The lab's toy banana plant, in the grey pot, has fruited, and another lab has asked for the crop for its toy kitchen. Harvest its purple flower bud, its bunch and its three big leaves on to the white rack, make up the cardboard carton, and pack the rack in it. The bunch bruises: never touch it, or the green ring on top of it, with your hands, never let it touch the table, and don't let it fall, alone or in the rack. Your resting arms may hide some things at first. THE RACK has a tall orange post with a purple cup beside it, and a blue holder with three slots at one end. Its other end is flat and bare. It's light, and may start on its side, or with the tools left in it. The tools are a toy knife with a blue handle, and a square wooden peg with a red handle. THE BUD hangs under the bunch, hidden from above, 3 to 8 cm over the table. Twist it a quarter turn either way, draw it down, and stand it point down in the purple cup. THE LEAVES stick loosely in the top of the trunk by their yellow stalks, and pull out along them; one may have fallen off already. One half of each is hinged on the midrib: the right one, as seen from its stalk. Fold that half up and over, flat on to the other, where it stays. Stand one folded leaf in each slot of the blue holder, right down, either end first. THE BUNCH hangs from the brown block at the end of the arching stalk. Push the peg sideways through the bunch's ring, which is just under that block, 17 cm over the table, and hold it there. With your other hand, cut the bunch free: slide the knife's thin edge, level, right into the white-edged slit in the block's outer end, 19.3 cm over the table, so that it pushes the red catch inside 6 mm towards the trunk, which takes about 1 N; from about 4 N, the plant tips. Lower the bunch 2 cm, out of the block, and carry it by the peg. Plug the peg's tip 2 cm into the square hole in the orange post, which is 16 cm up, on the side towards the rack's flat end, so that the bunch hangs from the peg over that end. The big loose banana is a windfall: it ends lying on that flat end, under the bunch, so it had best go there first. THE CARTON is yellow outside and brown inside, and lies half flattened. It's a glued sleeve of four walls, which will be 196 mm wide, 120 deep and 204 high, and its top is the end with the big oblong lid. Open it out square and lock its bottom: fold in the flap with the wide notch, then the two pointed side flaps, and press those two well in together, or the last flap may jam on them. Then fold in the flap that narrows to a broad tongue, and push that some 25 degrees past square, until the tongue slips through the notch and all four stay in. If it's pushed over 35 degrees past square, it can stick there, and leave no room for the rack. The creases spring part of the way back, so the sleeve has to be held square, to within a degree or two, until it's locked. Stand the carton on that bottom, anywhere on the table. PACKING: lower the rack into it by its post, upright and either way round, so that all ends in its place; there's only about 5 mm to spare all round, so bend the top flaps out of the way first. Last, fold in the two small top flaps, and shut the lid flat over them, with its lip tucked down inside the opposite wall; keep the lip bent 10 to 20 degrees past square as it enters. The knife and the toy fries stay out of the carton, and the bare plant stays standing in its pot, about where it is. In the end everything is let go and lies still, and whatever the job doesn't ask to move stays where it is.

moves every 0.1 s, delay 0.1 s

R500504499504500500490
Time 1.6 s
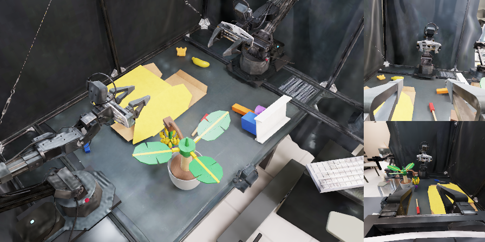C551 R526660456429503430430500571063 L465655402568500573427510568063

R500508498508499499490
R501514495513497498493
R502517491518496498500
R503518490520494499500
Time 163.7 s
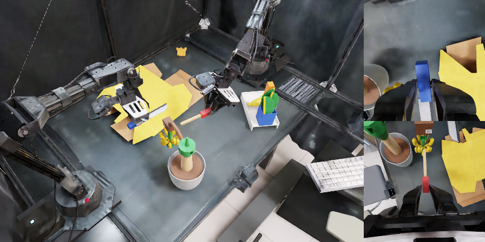C551 R518690408458588479454499589018 L458686394500600499552499415018

L504496502
L503497501
L502498500
hold
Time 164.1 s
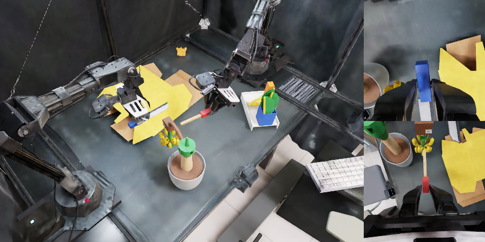C551 R518690408458588479454499589018 L459685395501600499552499414018

hold
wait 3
R495501499 L503500497500502500490
R493501497500499500490 L506500493500504500490
R491501495 L507500492500505500490
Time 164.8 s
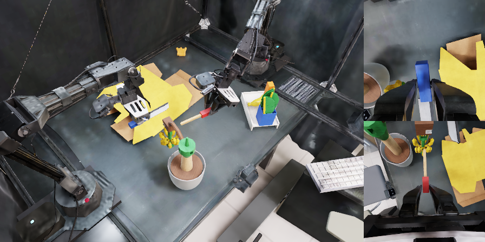C551 R517689408458588478453500588017 L459685394501600500551499414018

R492503497 L505500494500503500490
R493506497 L503501495500503500490
R492507497 L503501494500503501490
R491507496501499499490 L505501493500504501490
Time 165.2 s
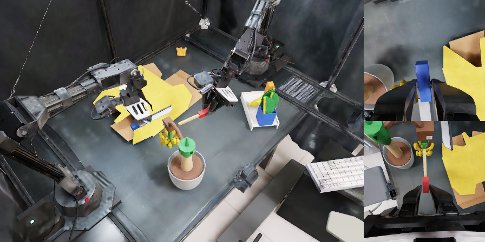C551 R516688407458588477453500588017 L461685392501600500547499412018

R490506496 L505501492500504501490
R493507497 L503501494
R496506498 L501501497
R497505499
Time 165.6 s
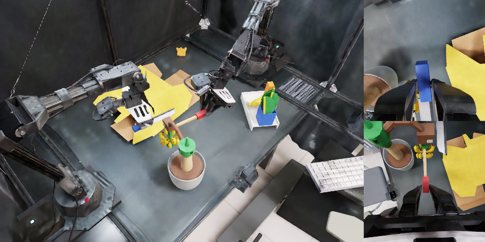C551 R514688406458588477452500588017 L463685390500600500543500410018

R497505500
R497506500
R497506500
R498505500
R499503500
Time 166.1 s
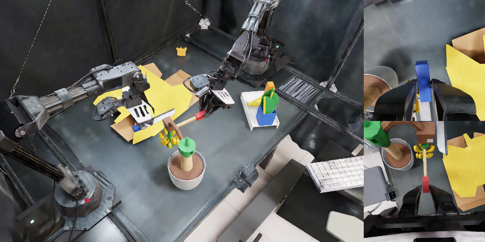C551 R513690406459588477452500588017 L463685390500600500543500410018

hold
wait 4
R497501499
R494501497
R492500495
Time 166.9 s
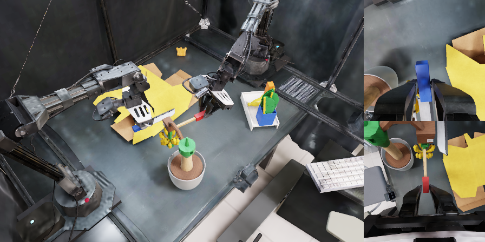C551 R512690405459588478452500588017 L463685390500600500543500410018

R491499496
R492500495
R492500495
R491499496
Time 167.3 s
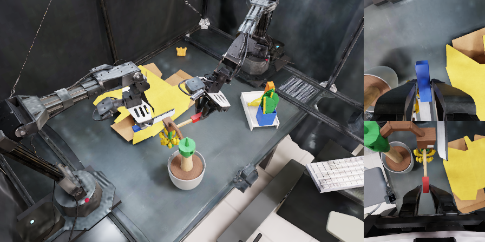C551 R509690403459588477452500588017 L463685390500600500543500410018

R491499496
R489499494
R487499493
R484499492
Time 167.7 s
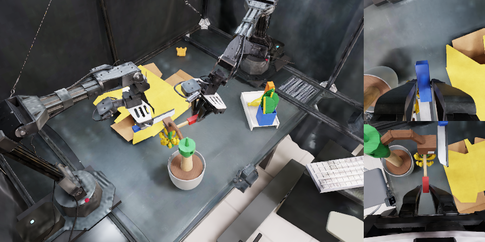C551 R506691401459588477452500588017 L463685390500600500543500410018

R483498491
R484499491
R486498493
R489498494
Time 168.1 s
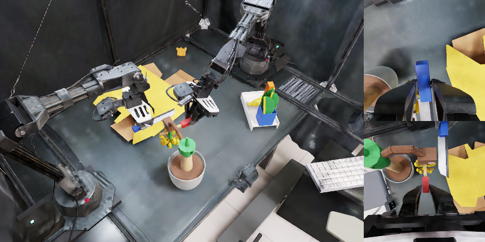C551 R500691398459588478452500588017 L463685390500600500543500410018

R493497496
R494498497
R495498496
R494498497
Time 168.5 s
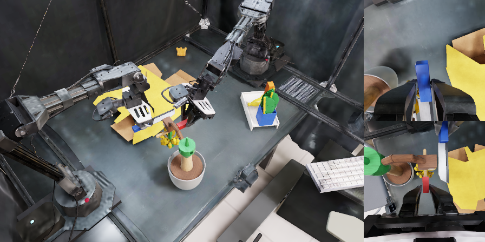C551 R497691396459588478452500588017 L463685390500600500543500410018

R493497497
R494498497
R496497498
R498497499
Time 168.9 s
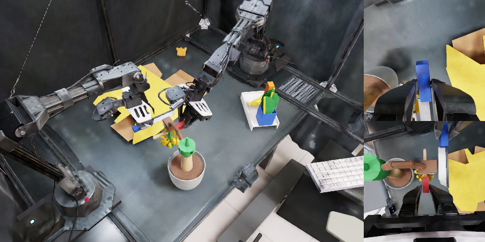C551 R495691395459588478452500588017 L463685390500600500543500410018

R500497500
R500497500
R500497501
R500497500
R500498501
R501498500
R500497501
R500498500
R501497500
R500498501
R500498501
R501498500
R500498501
R500497500 L498500497
R500498500 L497500495500501501490
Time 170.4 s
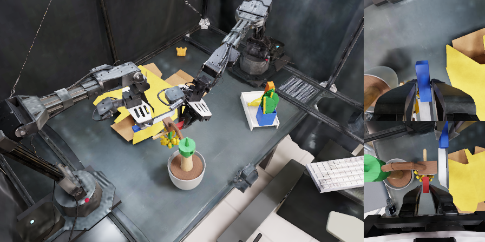C551 R495691395459588478452500588017 L463686390500600500543500410018

R500497500 L497499494
R500498500 L499499493
R500498499 L501499493
L502498492
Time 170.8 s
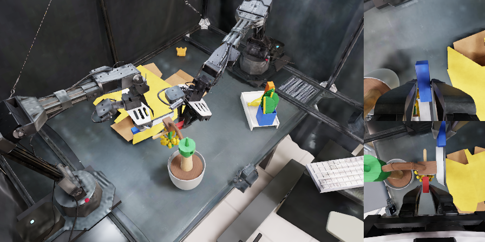C551 R495691395459588478452500588017 L462686388499600499543500410018

R499498500 L503498492
L504499492
L504499492
L504499490
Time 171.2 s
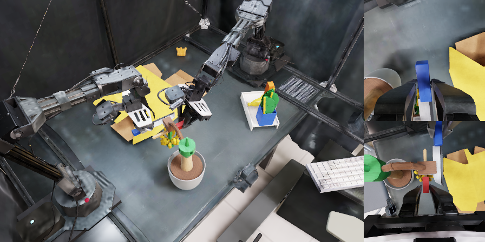C551 R495691395459588478452500588017 L463686387498600500544501410018

L504499492
L502499495
L501500497
L501499498
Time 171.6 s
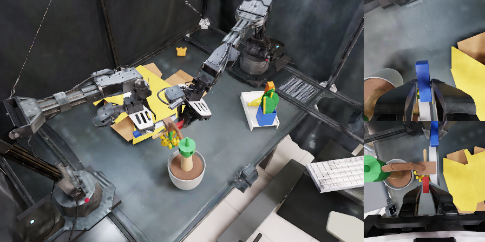C551 R495691395459588478452500588017 L464686385498600500543501410018

L500499497
L501499498
L501499498
L501499498
L500499498
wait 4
R501504500
R500507500
R501509499 L497500506
